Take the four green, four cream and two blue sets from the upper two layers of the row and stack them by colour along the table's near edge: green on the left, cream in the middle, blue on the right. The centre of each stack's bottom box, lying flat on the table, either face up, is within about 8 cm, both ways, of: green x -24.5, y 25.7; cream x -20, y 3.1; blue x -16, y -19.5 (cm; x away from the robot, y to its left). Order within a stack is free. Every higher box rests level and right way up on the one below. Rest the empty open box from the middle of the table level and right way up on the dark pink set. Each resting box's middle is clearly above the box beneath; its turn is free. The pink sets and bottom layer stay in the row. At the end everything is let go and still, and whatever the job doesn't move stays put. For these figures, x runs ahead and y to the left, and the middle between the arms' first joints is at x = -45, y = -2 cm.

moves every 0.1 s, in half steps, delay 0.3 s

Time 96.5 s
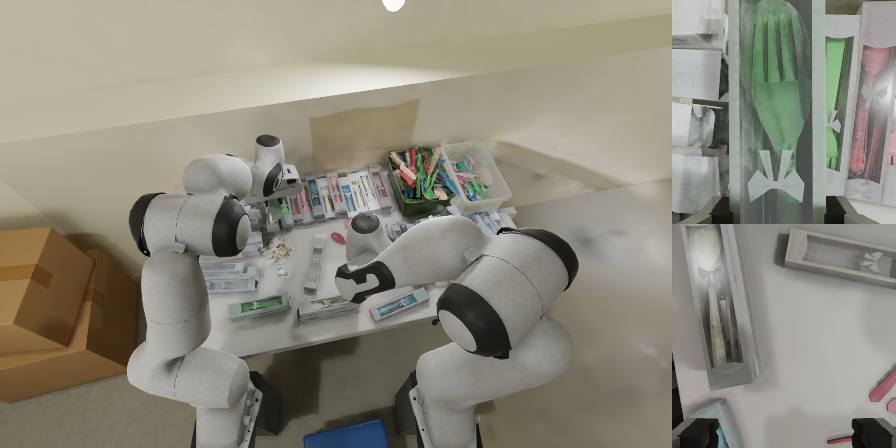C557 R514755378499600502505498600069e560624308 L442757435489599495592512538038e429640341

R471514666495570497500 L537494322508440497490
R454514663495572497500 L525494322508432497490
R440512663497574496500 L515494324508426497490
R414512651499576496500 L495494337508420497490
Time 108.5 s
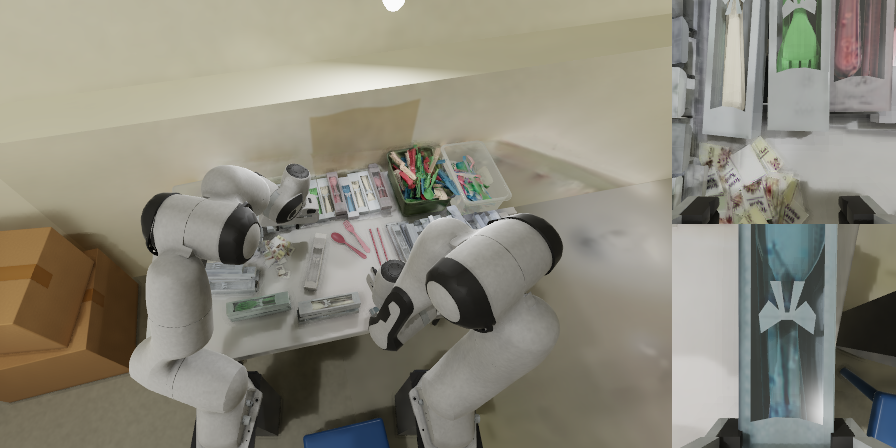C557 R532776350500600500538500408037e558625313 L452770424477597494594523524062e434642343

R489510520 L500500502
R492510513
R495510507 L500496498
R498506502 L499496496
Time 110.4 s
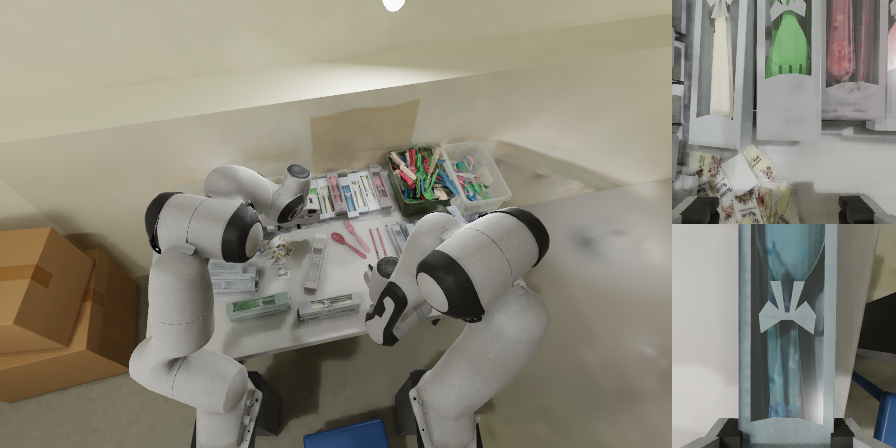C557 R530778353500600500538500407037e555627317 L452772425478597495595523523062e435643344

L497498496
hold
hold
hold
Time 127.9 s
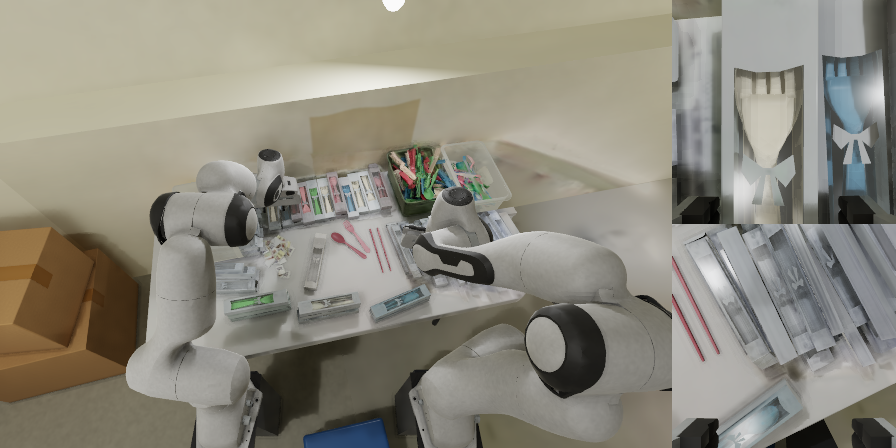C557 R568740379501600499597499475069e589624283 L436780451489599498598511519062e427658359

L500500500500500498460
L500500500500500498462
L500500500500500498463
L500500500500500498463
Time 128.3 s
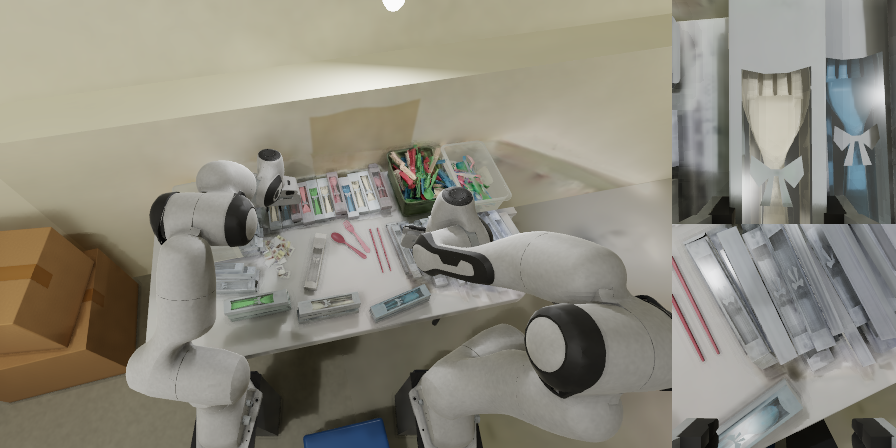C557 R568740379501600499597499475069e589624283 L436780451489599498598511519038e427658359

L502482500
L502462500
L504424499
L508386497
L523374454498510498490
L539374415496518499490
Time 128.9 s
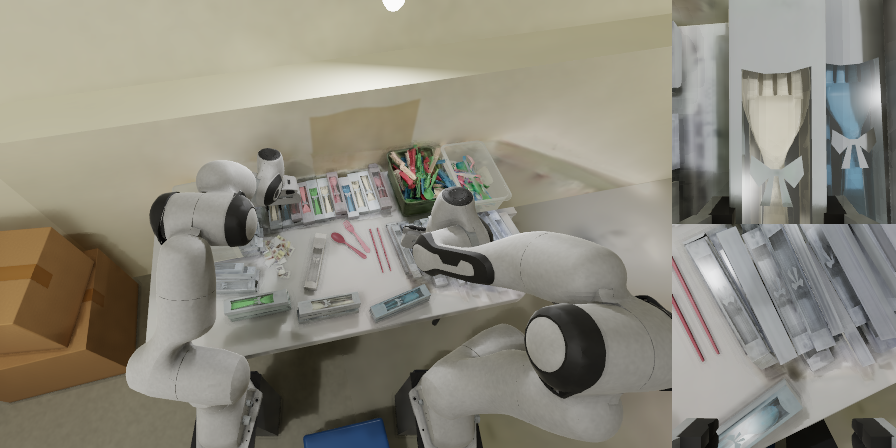C557 R568740379501600499597499475069e589624283 L436778453489599499598511519038e427657358

L554412362496530499490
L560446325494538499490
L561472304496542499490
L560482300498544498490
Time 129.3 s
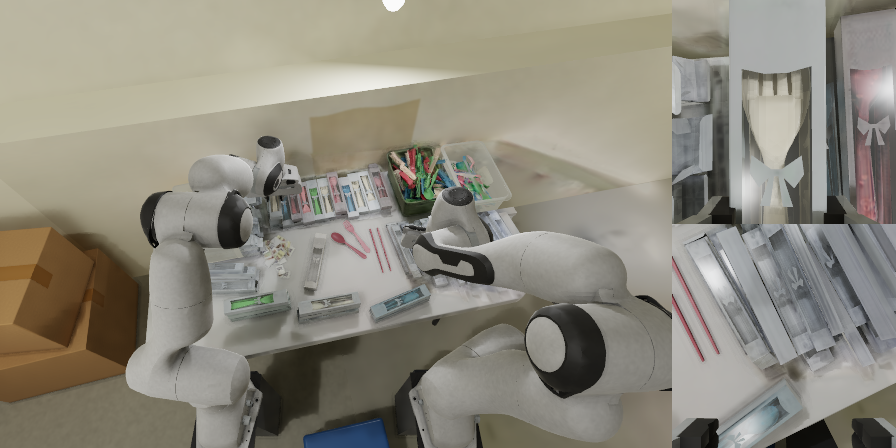C557 R568740379501600499597499475069e589624283 L439765451490599501598510516038e427650352

L557484303500548500490
L553480306500550500490
L554478310500554500490
L554476314502558500490
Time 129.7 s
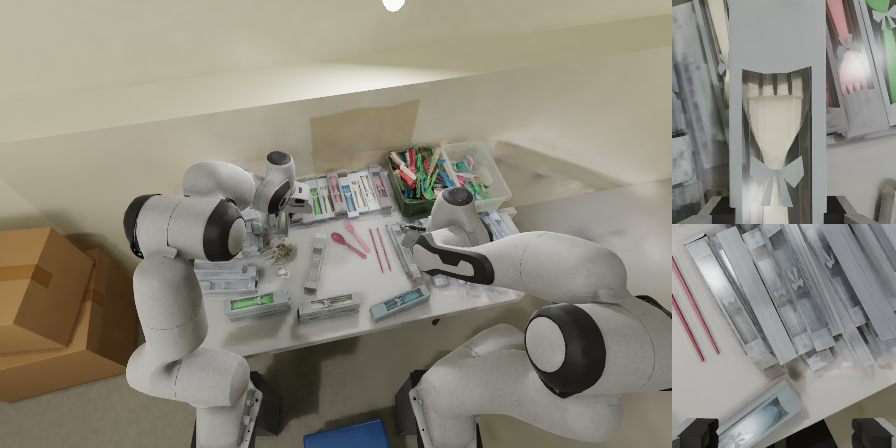C557 R568740379501600499597499475069e589624283 L451762429491600500600509497038e428639340

L555474317502566502490
L555476319502572502490
L553476330502578502490
L548476341502582502490
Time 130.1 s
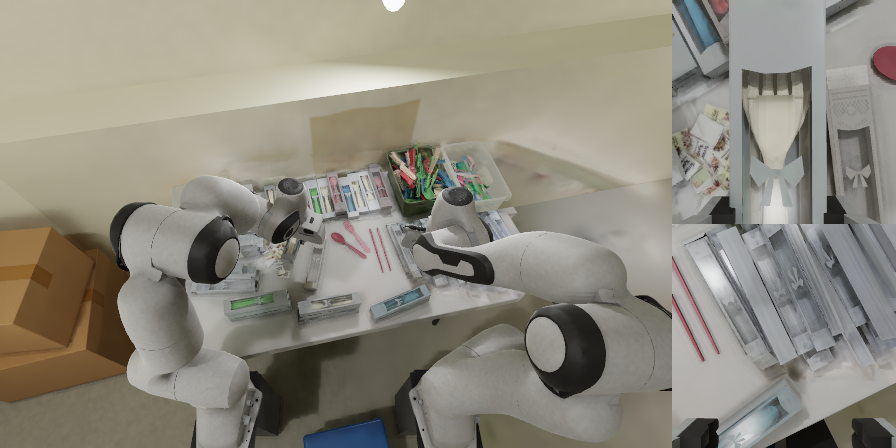C557 R568740379501600499597499475069e589624283 L462762404493600502595508471038e429631328

L543476358504584501490
L541478370504584501490
L538480381502582500490
L535480387502578500490
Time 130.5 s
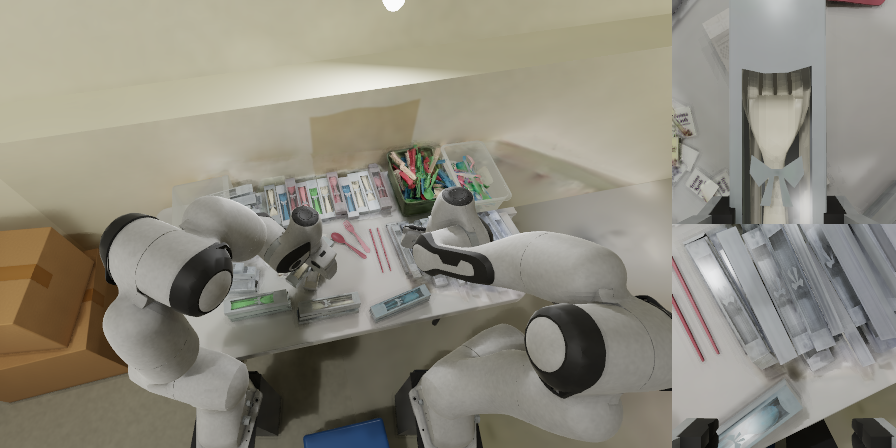C557 R568740379501600499597499475069e589624283 L474761382494600504576507436038e431626316

L529490400502568500490
L521498412502560502490
L508520432502544502490
L497538452502530502490
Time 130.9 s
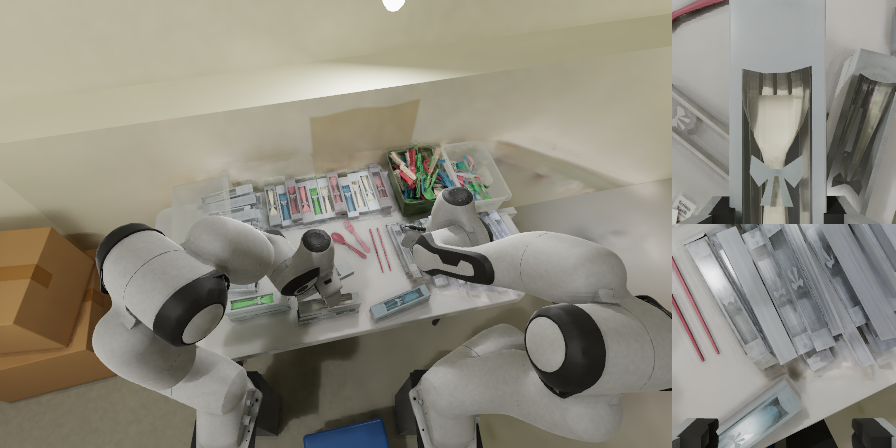C557 R568740379501600499597499475069e589624283 L484760364497600507539507408038e432624307

L488546472502518500490
L487552482498508500490
L486542490
L487532494
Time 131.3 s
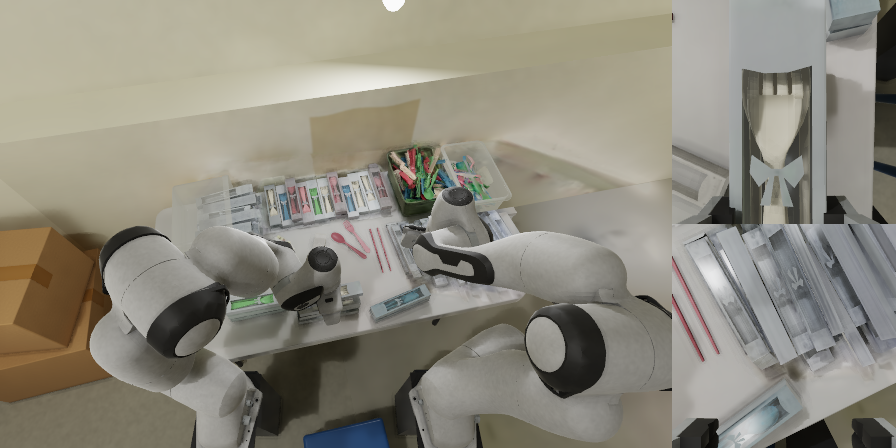C557 R568740379501600499597499475069e589624283 L487762357498600510522510403038e433624305

L490518500
L490510502
L492506501
L490506502
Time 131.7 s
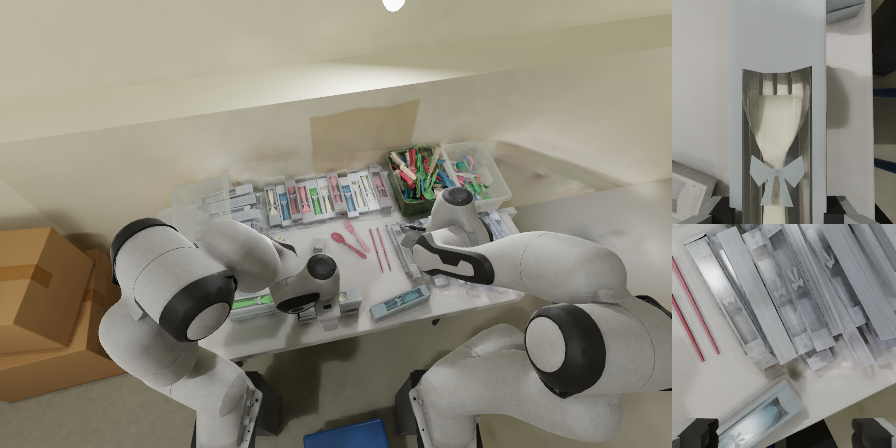C557 R568740379501600499597499475069e589624283 L487767355499600509519509402038e434625310

L490506500
L492506499
L495506497
L497504496
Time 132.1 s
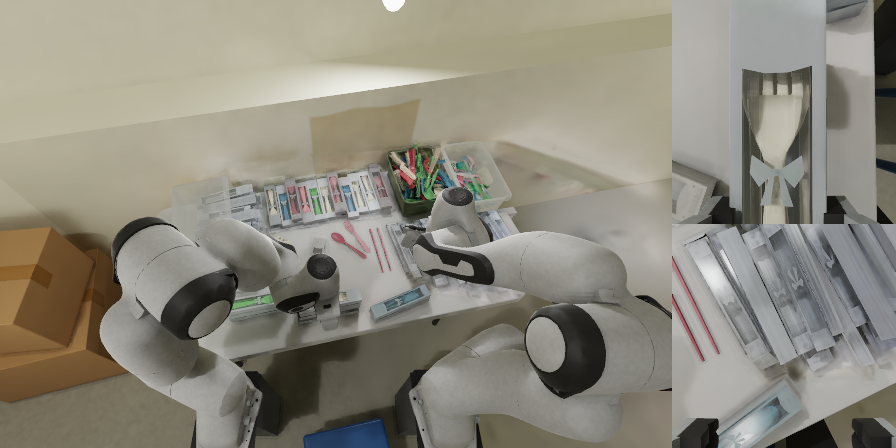C557 R568740379501600499597499475069e589624283 L486767355499600509519509402038e435625311

L499502496
hold
hold
hold
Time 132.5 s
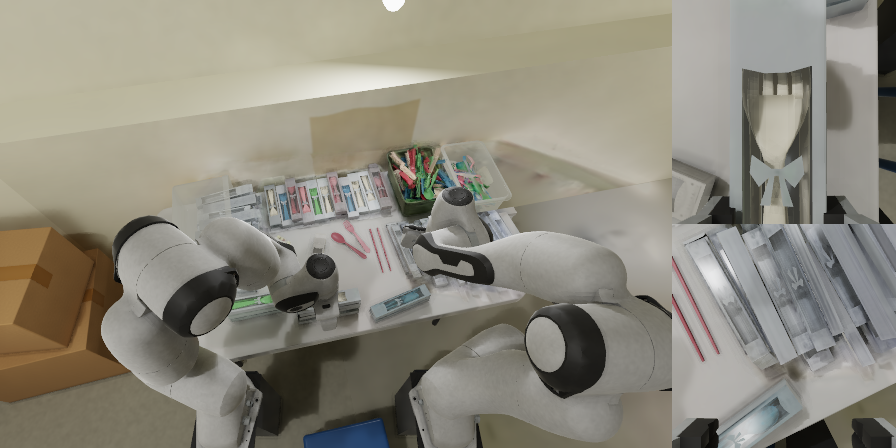C557 R568740379501600499597499475069e589624283 L486768355498600508520508402038e435626312

L498502498
L498506498
L498508498
L500508498
L502506498500500500525
L502504500500500500525
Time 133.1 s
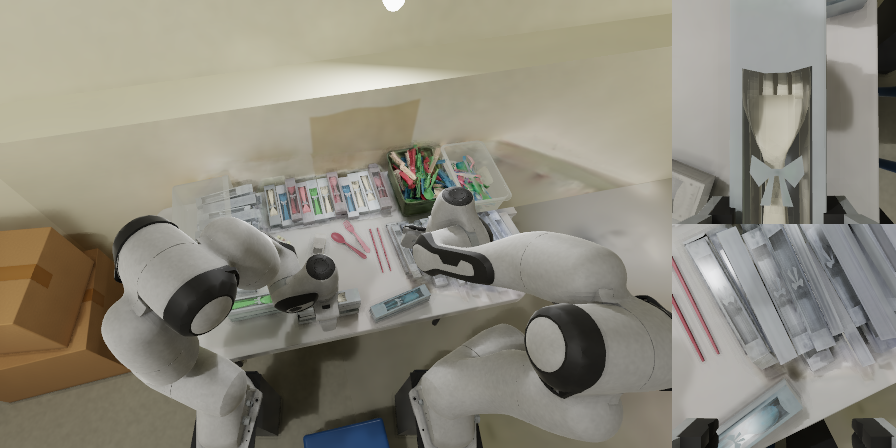C557 R568740379501600499597499475069e589624283 L486768355498600508520509402038e435626312

L502502500500500500524
L502500500500500500506
hold
hold
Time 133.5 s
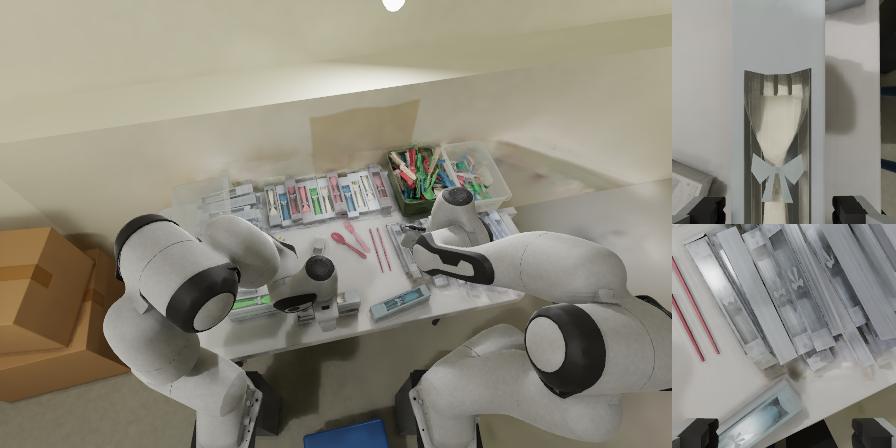C557 R568740379501600499597499475069e589624283 L485769355499600508520509402059e435626313

hold
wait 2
L502482500
L502462502
L501420506500496500500
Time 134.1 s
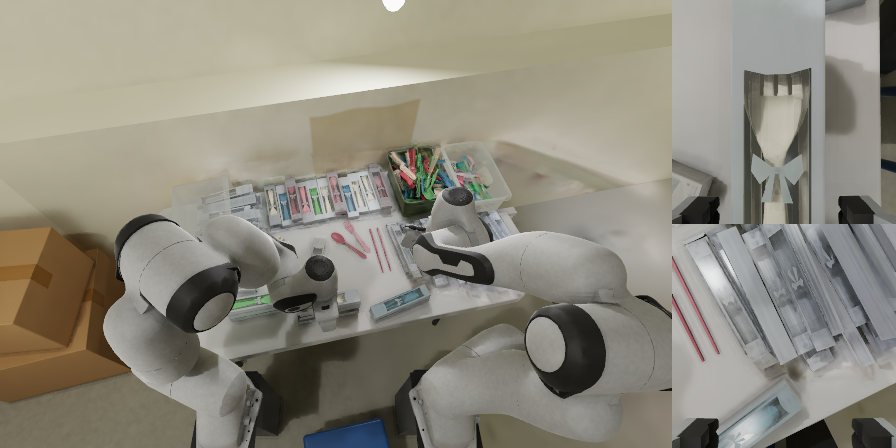C557 R568740379501600499597499475069e589624283 L485769355499600509520509402062e435626313

L496380511502496502500
L480392542503472504500
L470418565505450503500
L464462582500432502500
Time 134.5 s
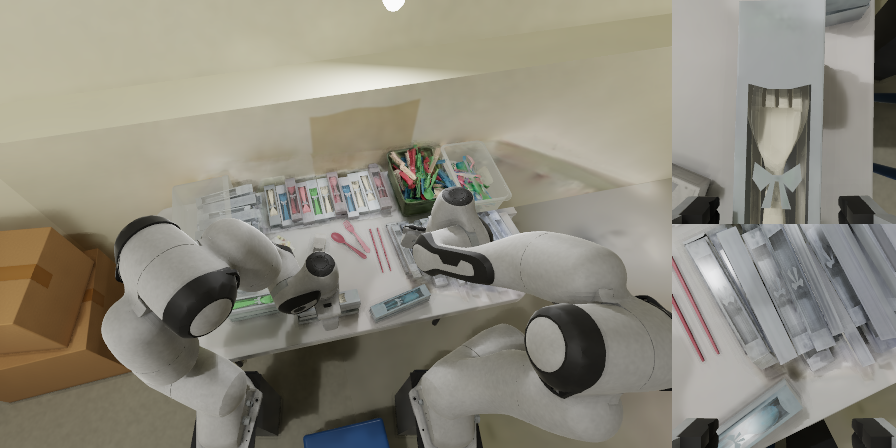C557 R568740379501600499597499475069e589624283 L487765356500600505524505403062e434625309

L462500595496420501500
L463526601492416499500
L470542606490416498500
L476554607489416496500
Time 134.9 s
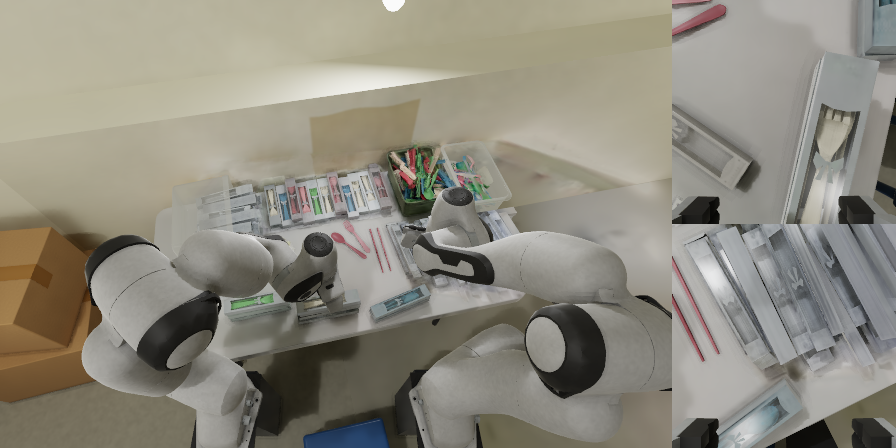C557 R568740379501600499597499475069e589624283 L484755364498600508546508412062e431623301

L478560609489416496500
L482560604491420495507
L485556601493426495507
L491562584495440497506
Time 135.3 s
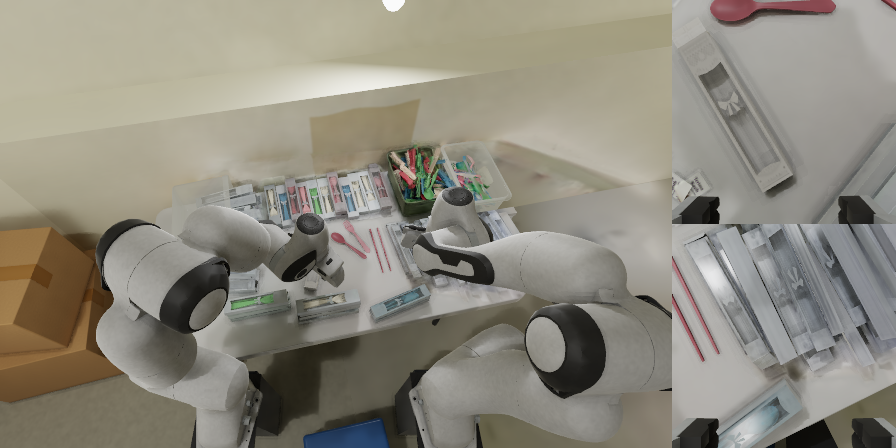C557 R568740379501600499597499475069e589624283 L479760379498600504580504441062e431626313

L495566570497452496500
L501560544500470498500
L506552527500482498500
L510530515500492498500
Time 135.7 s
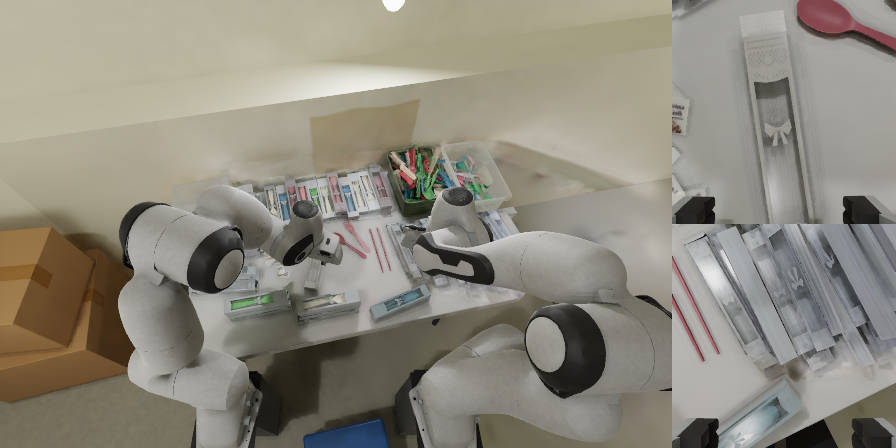C557 R568740379501600499597499475069e589624283 L475770394499600500597501477067e433632329

L511510508
L509496509
L507490509
L507488507
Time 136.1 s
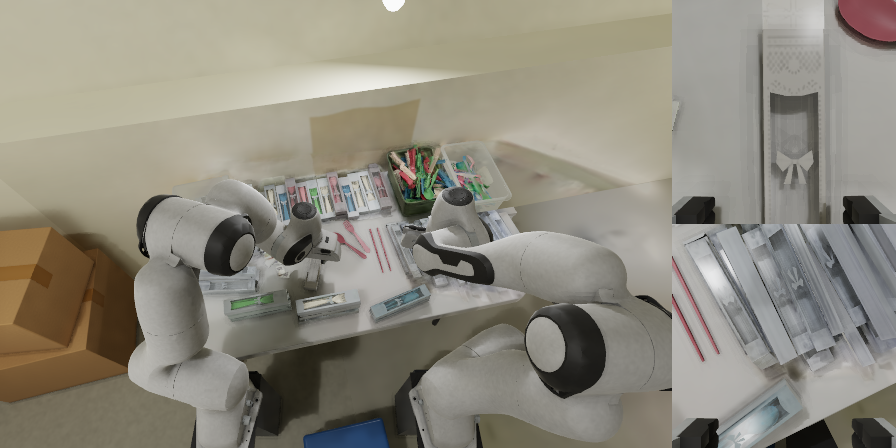C557 R568740379501600499597499475069e589624283 L474777396500600499599500485067e434637336

L507488507
L507490505
L504492501
L502494498
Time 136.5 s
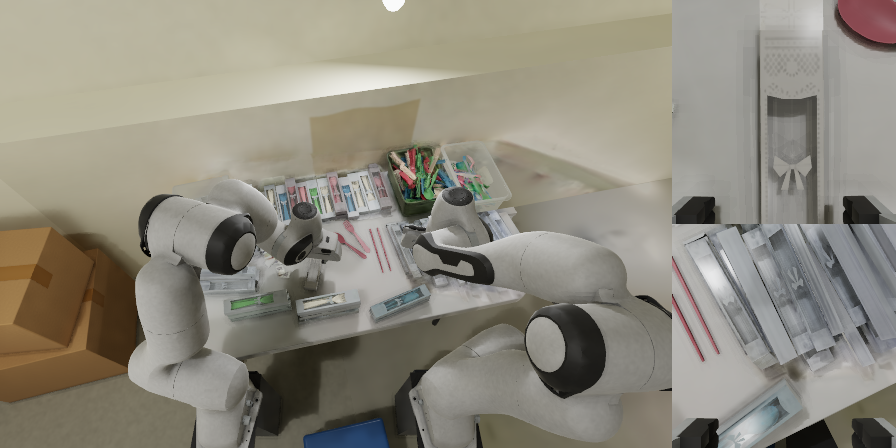C557 R568740379501600499597499475069e589624283 L475777397500600500599500485067e435638337

L499496496
L499496496
L499496496
L499496496
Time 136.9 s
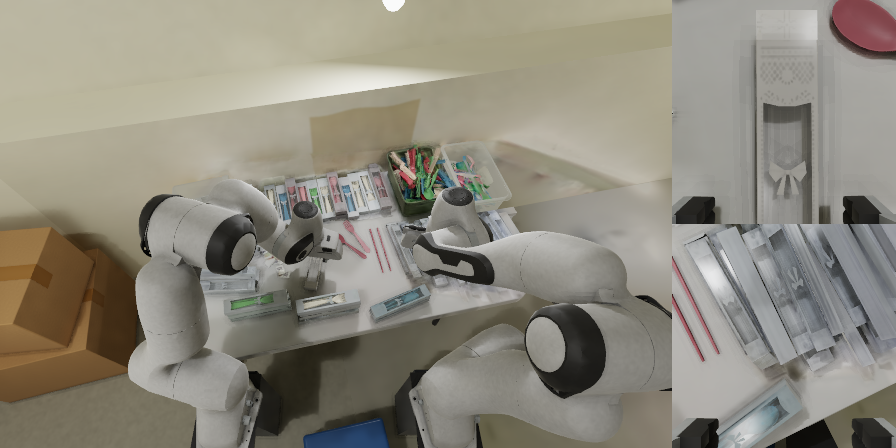C557 R568740379501600499597499475069e589624283 L475777397500600500599500485067e435638337

L499496496
L497496496
L497496496
L498496498
L498496498
L498496498
L498496498
L498498498
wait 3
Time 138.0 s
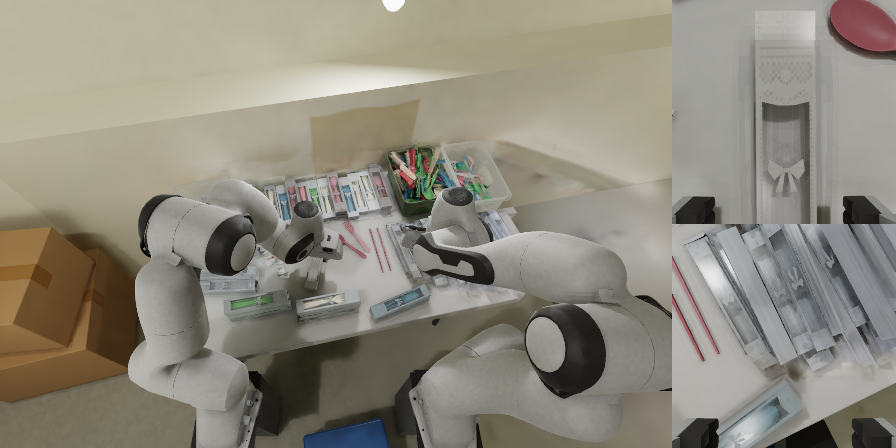C557 R568740379501600499597499475069e589624283 L476776397500600500599500485067e435637337

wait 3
L504510501
L512520502500496500500
L512534502
L512550502
L511560504
L511568506
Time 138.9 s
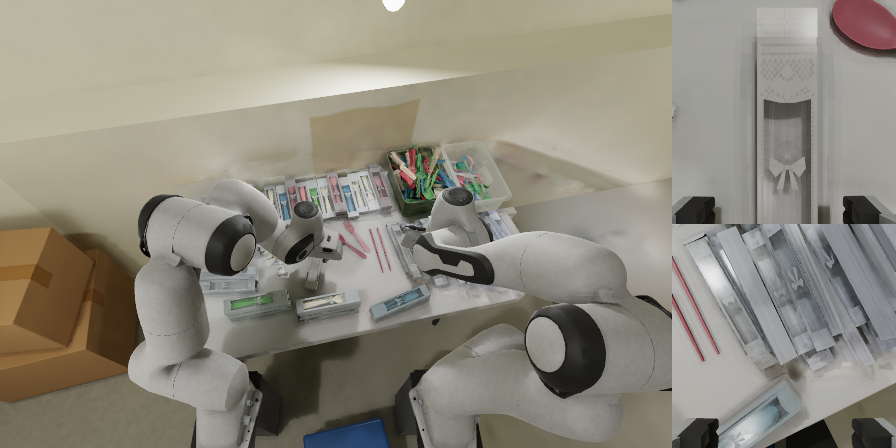C557 R568740379501600499597499475069e589624283 L475777397500600500599500486067e435638337

L510558511
L508546515
L511534517
L511528521
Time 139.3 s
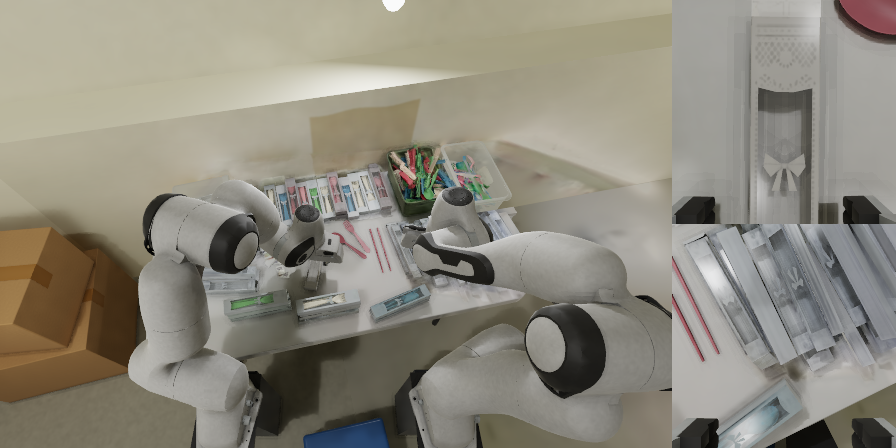C557 R568740379501600499597499475069e589624283 L476781395500600499599500487067e436639339

L511526521
L511526521
L509526517
L508522511
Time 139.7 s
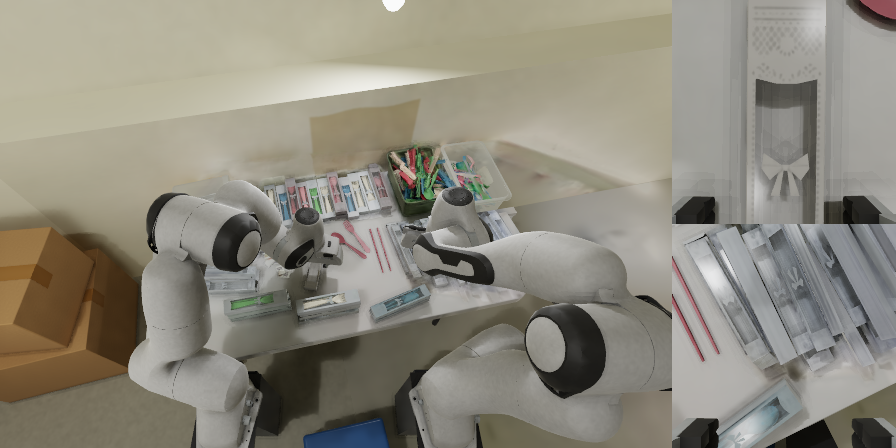C557 R568740379501600499597499475069e589624283 L476782395500600499599500487067e436640340

L505514505
L500504502
L498496500
L498492498
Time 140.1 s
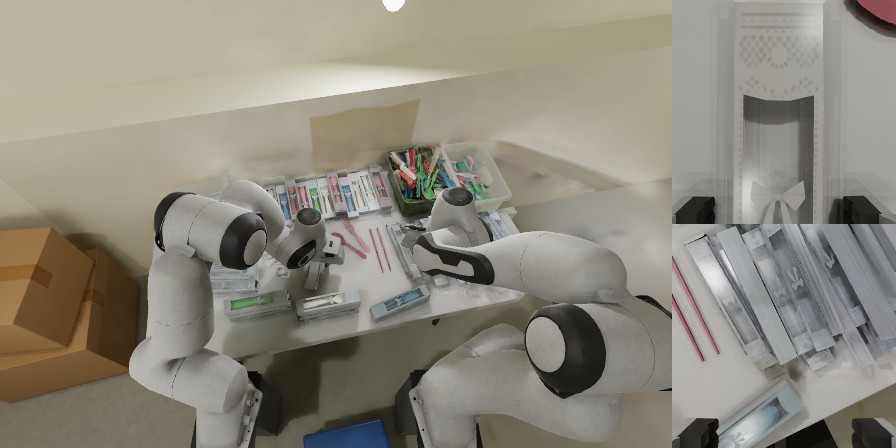C557 R568740379501600499597499475069e589624283 L477786397500600500599500487067e438643342

L498490498
L497492496
L497492496
L497492496
L497492496
L497492496
L497492496
L497492496
L497494494
L497496494
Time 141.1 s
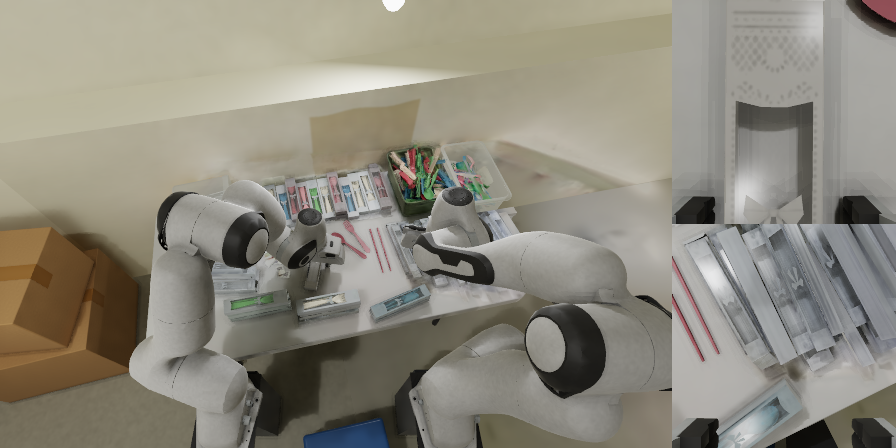C557 R568740379501600499597499475069e589624283 L477786398500600500599500487067e439644343

L497498494
L497500494
hold
hold
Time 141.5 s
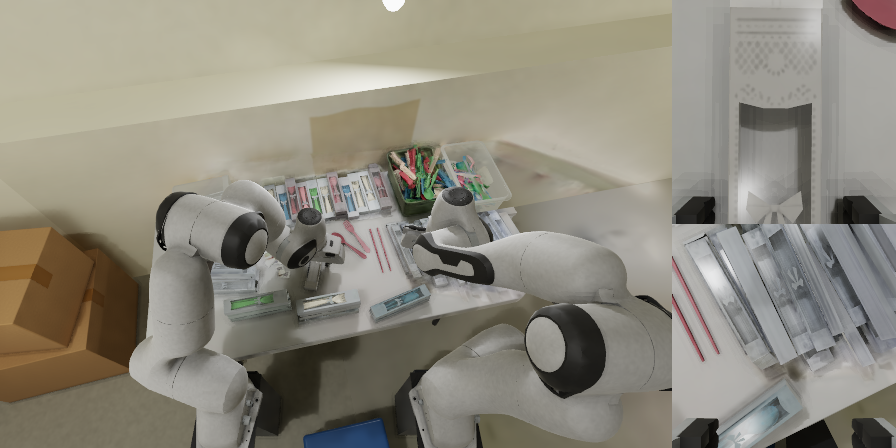C557 R568740379501600499597499475069e589624283 L477785397500600500599500487067e439643343

hold
L500500502500500500460
L500500502500500500460
L500500502500500500460
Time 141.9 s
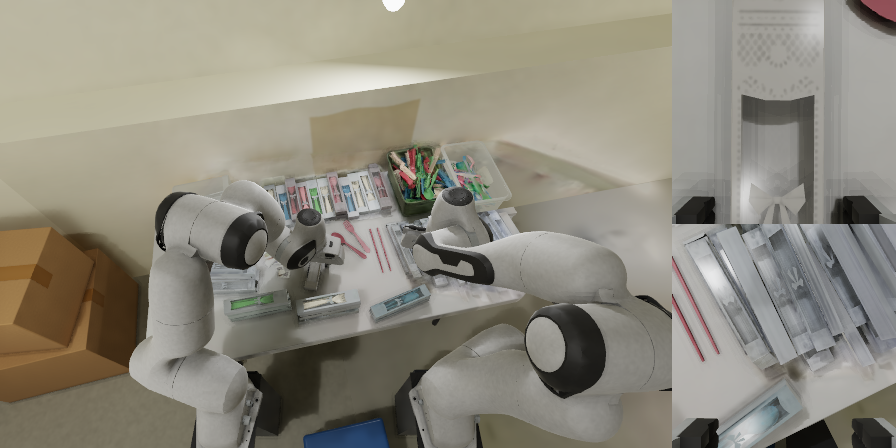C557 R568740379501600499597499475069e589624283 L477786397500600500599500486067e438643343

L500500502500500500461
L500500502500500500461
L500500502500500500461
L500482502
